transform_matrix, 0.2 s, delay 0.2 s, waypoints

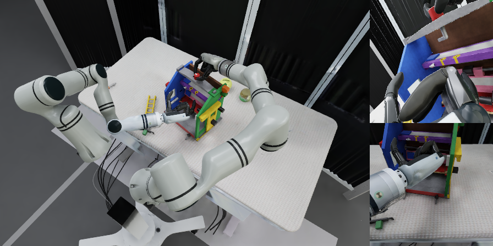R 456 12 278, -61 51 -61, 64 77 0, 20, tips -15 98 108, -32 117 133, -29 87 77, -41 86 60, -60 81 54. L 398 38 189, 90 44 3, 41 -81 -43, 96, tips 24 71 132, 41 154 140, 36 84 80, 48 85 63, 64 81 53. Camera -136 -338 976, 46 31 -83, 57 -82 0
right matrix: -0.466 0.642 -0.608 0.456 0.390 0.766 0.510 0.012 0.794 0.001 -0.608 0.278; gripper: 0.020; thumb: -0.015 0.098 0.108; index: -0.032 0.117 0.133; middle: -0.029 0.087 0.077; ring: -0.041 0.086 0.060; little: -0.060 0.081 0.054
left matrix: 0.160 0.407 0.900 0.398 -0.400 -0.806 0.435 0.038 0.902 -0.430 0.034 0.189; gripper: 0.096; thumb: 0.024 0.071 0.132; index: 0.041 0.154 0.140; middle: 0.036 0.084 0.080; ring: 0.048 0.085 0.063; little: 0.064 0.081 0.053

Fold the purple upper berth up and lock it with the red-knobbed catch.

right matrix: -0.468 0.643 -0.606 0.457 0.391 0.766 0.511 0.012 0.793 0.002 -0.610 0.278; gripper: 0.000
left matrix: 0.161 0.411 0.897 0.403 -0.397 -0.805 0.440 0.040 0.904 -0.427 0.033 0.190; gripper: 0.102; thumb: 0.024 0.072 0.132
